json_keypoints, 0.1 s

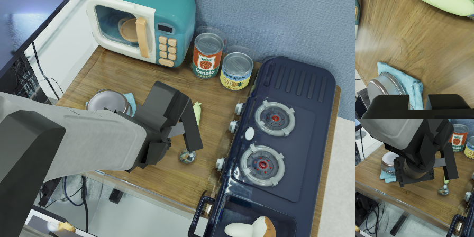R 270 69 27, 46 41 -79, -60 -51 -61, 1. Camera 23 -163 603, 49 20 -85, 37 -93 0
{"arm": {"points": [215.0, 20.4, 121.7, 276.6, 74.5, 33.4, 263.8, 63.8, 20.5]}}

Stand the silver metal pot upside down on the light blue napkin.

{"arm": {"points": [215.4, 20.2, 120.8, 276.4, 73.5, 31.8, 264.4, 63.2, 19.6]}}
